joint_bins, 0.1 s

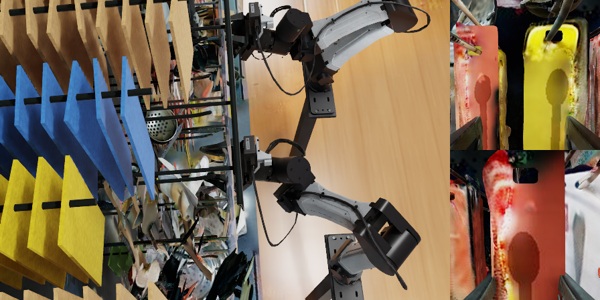R joints 12 46 20 48 11 -4, 304 -251 771, 93 0 37, 0 -100 0, 43. L joints -45 80 39 69 -41 20, 341 94 786, 93 0 37, 0 -100 -1, 61. Camera 327 534 1895, -2 -39 -92, -100 6 0

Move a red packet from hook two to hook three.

128 128 128 128 128 128 0 138 120 121 123 137 123 160
